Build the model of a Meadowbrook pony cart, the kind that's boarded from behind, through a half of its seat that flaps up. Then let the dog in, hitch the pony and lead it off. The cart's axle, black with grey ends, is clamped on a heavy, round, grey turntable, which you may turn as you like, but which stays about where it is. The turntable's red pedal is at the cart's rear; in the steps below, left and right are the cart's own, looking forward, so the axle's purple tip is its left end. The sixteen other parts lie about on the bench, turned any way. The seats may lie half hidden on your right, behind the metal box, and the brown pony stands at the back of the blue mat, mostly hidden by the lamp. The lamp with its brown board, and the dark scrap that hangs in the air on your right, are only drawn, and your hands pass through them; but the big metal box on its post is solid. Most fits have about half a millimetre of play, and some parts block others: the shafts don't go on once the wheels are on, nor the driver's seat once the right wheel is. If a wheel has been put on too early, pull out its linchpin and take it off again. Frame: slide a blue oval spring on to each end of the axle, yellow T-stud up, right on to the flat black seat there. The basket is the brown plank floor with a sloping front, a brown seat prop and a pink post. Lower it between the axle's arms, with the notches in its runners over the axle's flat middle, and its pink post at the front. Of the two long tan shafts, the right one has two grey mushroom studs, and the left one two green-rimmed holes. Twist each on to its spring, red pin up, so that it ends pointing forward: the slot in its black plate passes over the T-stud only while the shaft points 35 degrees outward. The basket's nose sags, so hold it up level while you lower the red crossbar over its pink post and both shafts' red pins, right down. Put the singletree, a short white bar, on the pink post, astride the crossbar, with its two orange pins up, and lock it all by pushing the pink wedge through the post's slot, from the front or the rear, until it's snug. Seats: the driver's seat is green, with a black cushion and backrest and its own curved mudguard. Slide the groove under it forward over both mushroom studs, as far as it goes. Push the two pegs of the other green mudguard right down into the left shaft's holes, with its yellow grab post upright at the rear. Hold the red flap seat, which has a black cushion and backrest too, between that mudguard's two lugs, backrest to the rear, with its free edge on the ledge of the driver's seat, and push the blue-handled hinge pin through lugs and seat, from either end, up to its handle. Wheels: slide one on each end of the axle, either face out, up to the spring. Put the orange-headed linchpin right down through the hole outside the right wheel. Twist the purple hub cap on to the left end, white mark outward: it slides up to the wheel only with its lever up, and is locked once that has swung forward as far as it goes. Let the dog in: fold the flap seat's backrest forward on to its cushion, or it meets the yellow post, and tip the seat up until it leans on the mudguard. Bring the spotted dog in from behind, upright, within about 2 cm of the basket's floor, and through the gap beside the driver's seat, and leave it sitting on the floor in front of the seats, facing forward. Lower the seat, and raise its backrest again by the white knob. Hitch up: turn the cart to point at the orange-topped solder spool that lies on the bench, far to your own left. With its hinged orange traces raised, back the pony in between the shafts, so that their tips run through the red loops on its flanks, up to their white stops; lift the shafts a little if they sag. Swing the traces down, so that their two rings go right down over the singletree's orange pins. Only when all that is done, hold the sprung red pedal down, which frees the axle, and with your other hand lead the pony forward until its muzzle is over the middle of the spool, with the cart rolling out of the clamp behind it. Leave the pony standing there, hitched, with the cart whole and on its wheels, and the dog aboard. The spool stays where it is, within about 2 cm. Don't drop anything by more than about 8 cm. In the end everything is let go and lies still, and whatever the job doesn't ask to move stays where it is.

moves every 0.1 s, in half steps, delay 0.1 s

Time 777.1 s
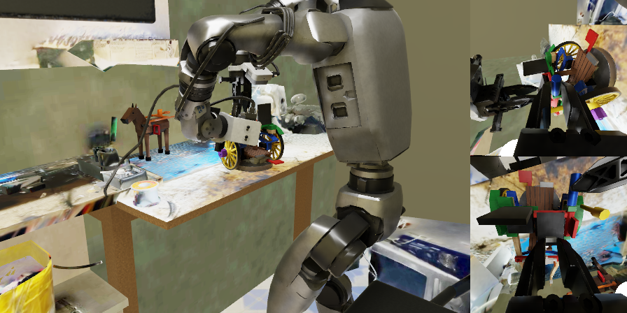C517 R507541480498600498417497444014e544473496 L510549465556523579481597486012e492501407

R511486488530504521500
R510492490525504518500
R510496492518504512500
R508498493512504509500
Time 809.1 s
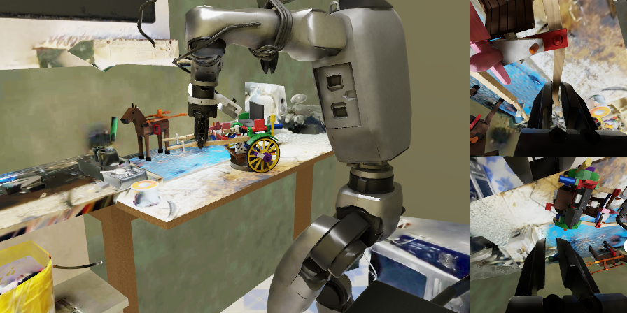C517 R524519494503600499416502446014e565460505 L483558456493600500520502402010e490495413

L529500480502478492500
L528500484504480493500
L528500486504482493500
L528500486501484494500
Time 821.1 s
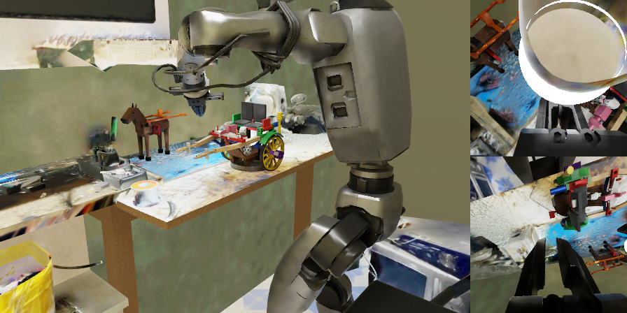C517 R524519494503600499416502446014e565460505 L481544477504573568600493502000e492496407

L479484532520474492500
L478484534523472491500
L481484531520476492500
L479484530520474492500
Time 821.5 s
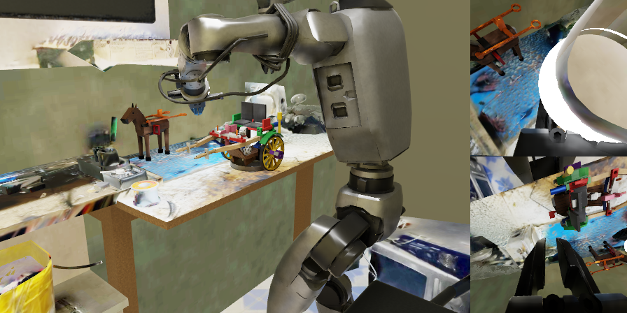C517 R524519494503600499416502446014e565460505 L479544482498566575598486515000e492498408

L476482534522472492500
L479484530520476492500
L477482530520474492500e499528506
L475484531521472490500e500534508
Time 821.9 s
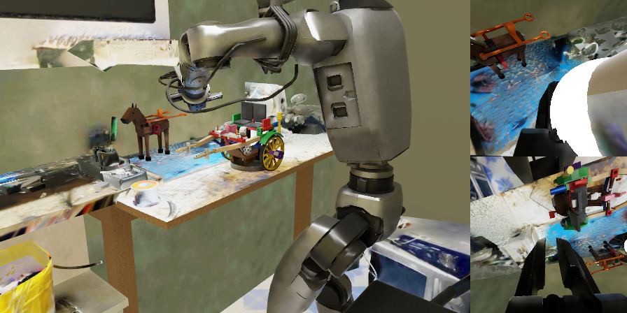C517 R524519494503600499416502446014e565460505 L476544486490560580594479528000e492501409

L477480530520476492500
L471476531522474494500
L473484529522472492500
L476490527520474492500
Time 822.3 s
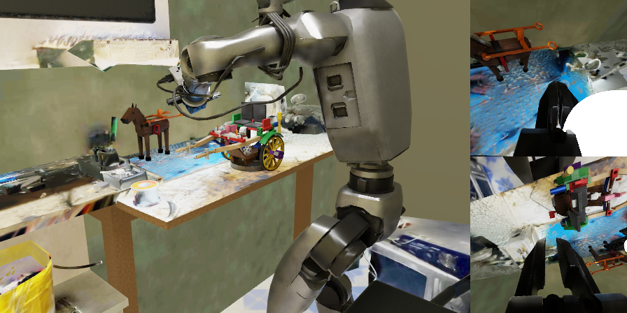C517 R524519494503600499416502446014e565460505 L473544491481552583586468540000e492507411

L474492525518474494500
L473496523518474494500
L475500523518474494500e511546517
L478494516513482497500e510538510
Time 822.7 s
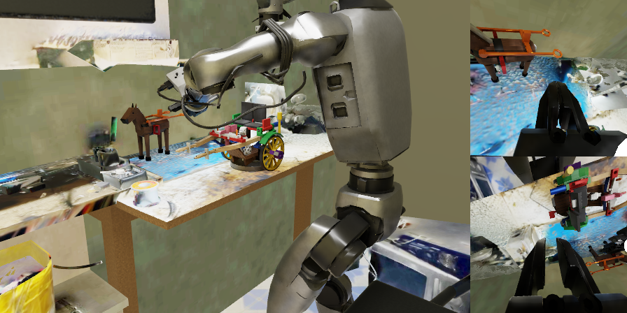C517 R524519494503600499416502446014e565460505 L471547495472547584577459548000e492513414

L477488513512484501500
L475488511510484502500
L481500514511484498500
L481500512511486498500
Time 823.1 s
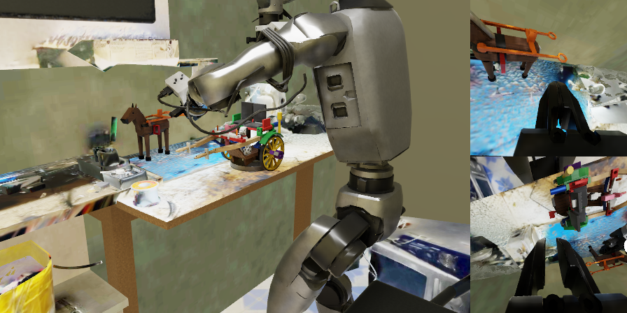C517 R524519494503600499416502446014e565460505 L470548497467544584573456552000e494518415

L479500510509486498500
L482500508508488500500e512528511
L486496507506490501500e512526509
L487492505506492501500
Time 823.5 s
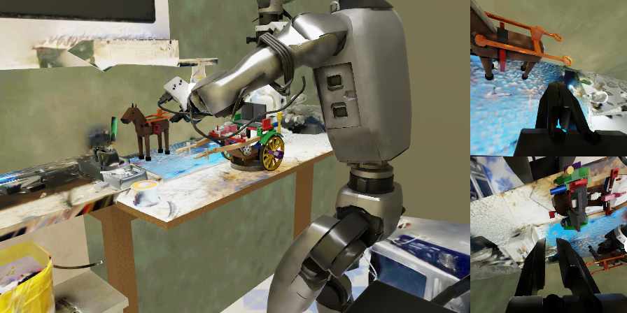C517 R524519494503600499416502446014e565460505 L468551499463542583567451555000e495522418

L482488506505492503500
L488496508506492501500
L489498506506492499500
L489496504504492499500
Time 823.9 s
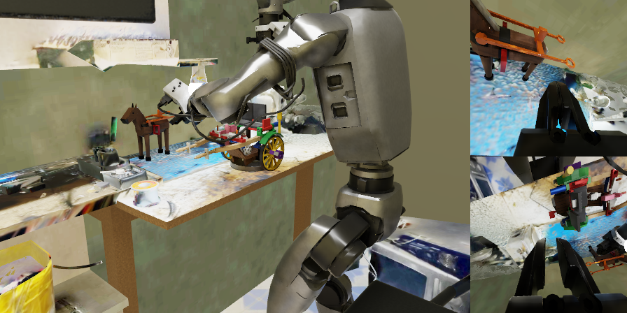C517 R524519494503600499416502446014e565460505 L467552500460541582565450557000e497524419

L489496506504494501500
L490496506506494501500
L490494506506494501500e509516508
L492494507506494501500
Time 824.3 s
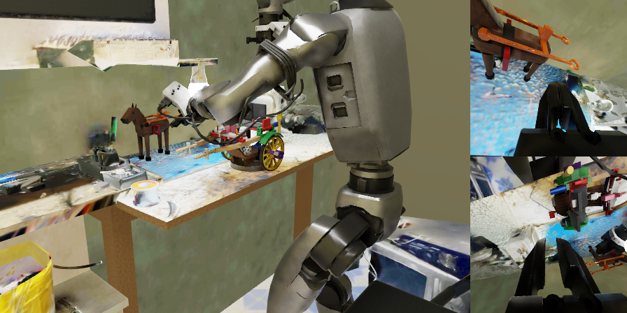C517 R524519494503600499416502446014e565460505 L466553500457540581562448559000e498526420

L492492507504496501500
L489492506504494501500
L492496507504496501500
L492494507504496501500
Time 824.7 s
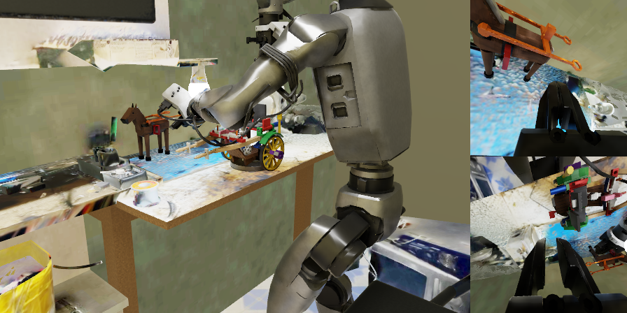C517 R524519494503600499416502446014e565460505 L466554501456540580560447560000e499528421

L490494506506494501500
L494494507506496501500
L494492507506496501500
L495490503
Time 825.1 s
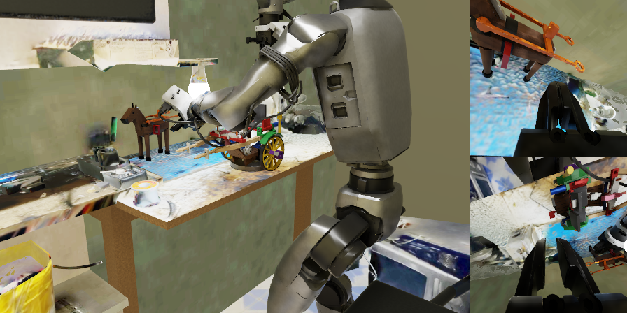C517 R524519494503600499416502446014e565460505 L465555501454539580558445560000e499529422

L497490503
L497490503
L497488503
L497488503
L497490503
L497490503
L497490503
L497490503
L497488503
L499490504
L499492504
L499492504
L501492504
L501492504
L501492504
L501492504
L499492504
L499492504
L500494502
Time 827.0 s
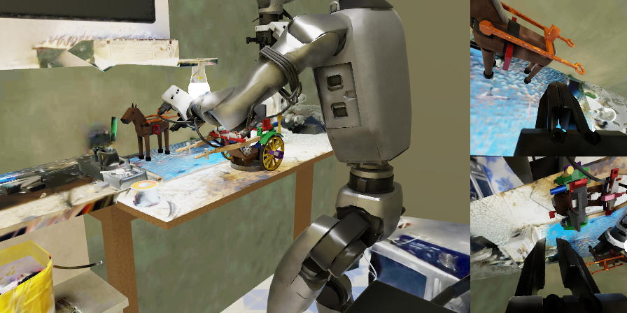C517 R524519494503600499416502446014e565460505 L464554501453538580558445560000e499529422

L502496502
L502496502
L500496502
L500496502
L500496502
hold
L500496502
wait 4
L498502508
L495504515
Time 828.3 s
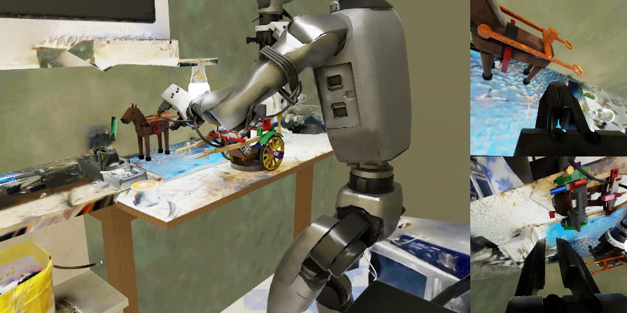C517 R524519494503600499416502446014e565460505 L464553502453537580558445560000e499529423

L490510518498498502500
L491516514
L493516513
L492512510
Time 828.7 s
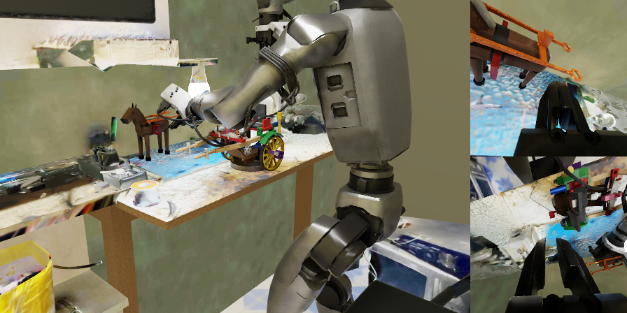C517 R524519494503600499416502446014e565460505 L463554505452537580558445560000e499529426

L494508511497500503500
L494508511
L496508511
L494506509
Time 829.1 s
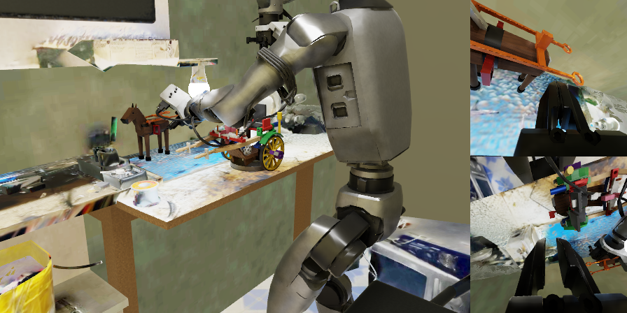C517 R524519494503600499416502446014e565460505 L462554508452537580559446560000e499528429

L496506507
L499506506
L501498504
L502490502
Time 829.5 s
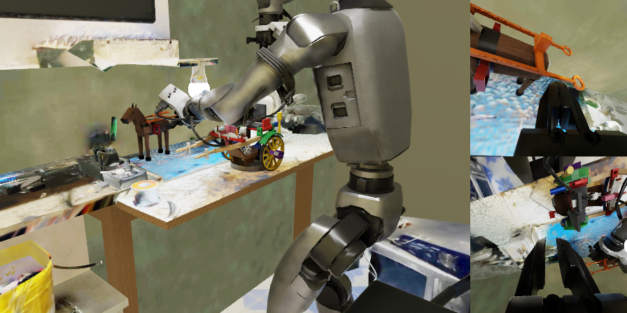C517 R524519494503600499416502446014e565460505 L461554509452536580559446560000e499528430

L504484501
L504480501
L502484502
L500492502
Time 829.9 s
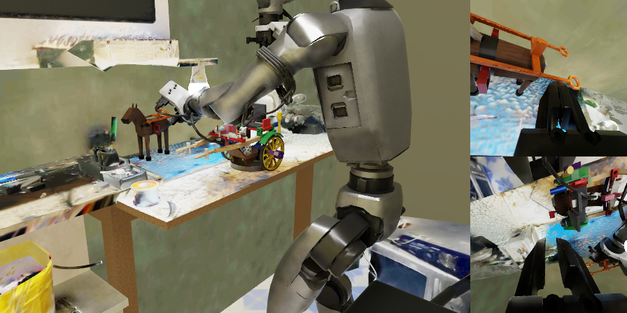C517 R524519494503600499416502446014e565460505 L461552509452537579559447561000e499527430

hold
hold
hold
L504494491498498502528
L508488481497496505528
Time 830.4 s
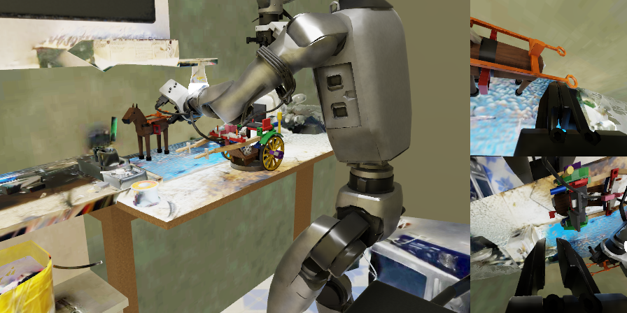C517 R524519494503600499416502446014e565460505 L461551508451537579559448561008e498527429

L513484476497496505520
L506486481487492512500
L497484485480486518500
L492486488472484525500
